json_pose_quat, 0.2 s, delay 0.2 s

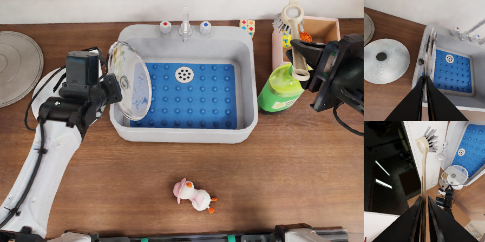R 292 -167 508, 79 48 -39, -50 13 -85, 13. L 399 189 210, 65 -7 -75, 13 -97 21, 7. Camera 31 16 894, 36 -2 -93, -3 -100 1
{"right": {"position": [0.292, -0.167, 0.508], "rotation": [0.522, -0.637, 0.539, -0.175], "gripper": 0.013}, "left": {"position": [0.399, 0.189, 0.210], "rotation": [0.075, 0.931, 0.098, 0.343], "gripper": 0.007}}

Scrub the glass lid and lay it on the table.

{"right": {"rotation": [0.523, -0.637, 0.539, -0.176], "gripper": 0.000}, "left": {"position": [0.393, 0.168, 0.248], "rotation": [0.095, 0.935, 0.109, 0.324], "gripper": 0.000}}
